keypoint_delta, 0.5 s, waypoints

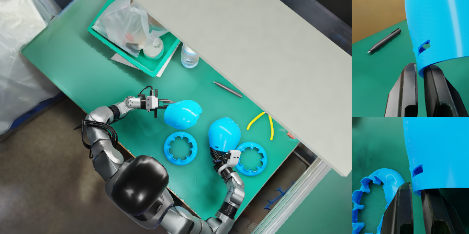R 150 1113 28, -40 47 78, 75 66 -1, 7. L -10 1085 211, 100 6 -2, -2 13 -99, 6. Camera 1171, 0 99 14, 100 0 0

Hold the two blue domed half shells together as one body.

R477482506477344499449343515 L550507411489412567484438550
